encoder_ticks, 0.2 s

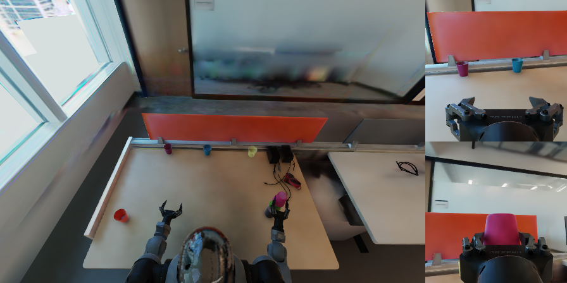R joints -105 71 48 113 23 25 6, 413 -452 268, 93 -25 25, -26 -96 0, 66. L joints 109 -72 -34 -130 -16 14 -2, 421 225 176, 95 -13 -27, -14 -99 -2, 102. Camera -58 -3 1307, 67 -1 -74, 1 -100 3
855,2860,2592,3332,2313,2330,2117,66,3292,1228,1657,572,1868,2212,2020,102

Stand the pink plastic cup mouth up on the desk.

818,2813,2657,3395,2244,2253,2136,59,3292,1228,1657,572,1868,2212,2020,102
